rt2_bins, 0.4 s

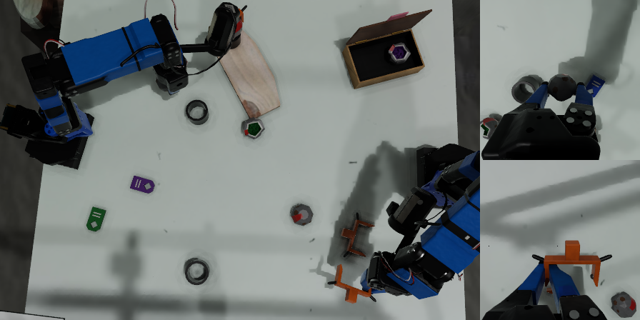R -181 -200 77, -32 19 -93, 23 97 11, 4. L 109 146 77, -7 11 -99, 81 58 1, 36. Camera -118 1 722, 16 2 -99, 12 -99 0

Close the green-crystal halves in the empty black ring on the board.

0 121 113 119 120 114 142 255 121 116 128 115 121 119 255
